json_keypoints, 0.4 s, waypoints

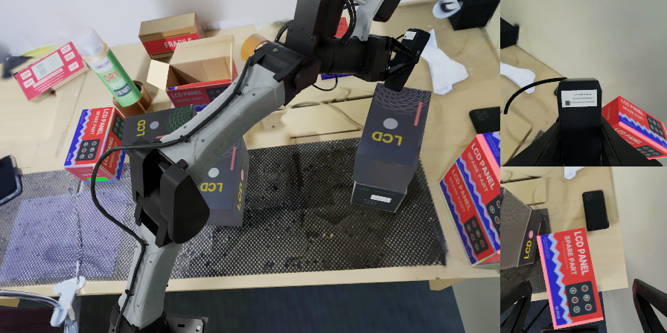R 279 -363 307, 45 -1 -89, -2 -100 1, 98. L 456 -157 277, 24 -92 -32, -78 -38 50, 32. Camera 11 -10 705, 47 20 -86, 9 -98 -18
{"right": {"points": [224.9, -360.8, 414.0, 280.2, -303.5, 306.5, 278.2, -421.7, 307.5]}, "left": {"points": [427.0, -47.4, 315.4, 435.6, -167.2, 290.0, 476.1, -147.5, 264.0]}}

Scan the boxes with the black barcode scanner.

{"right": {"points": [224.8, -360.7, 414.1, 280.2, -303.4, 306.7, 278.3, -421.6, 307.6]}, "left": {"points": [309.3, -84.9, 345.1, 298.9, -196.6, 301.4, 318.7, -195.6, 298.8]}}
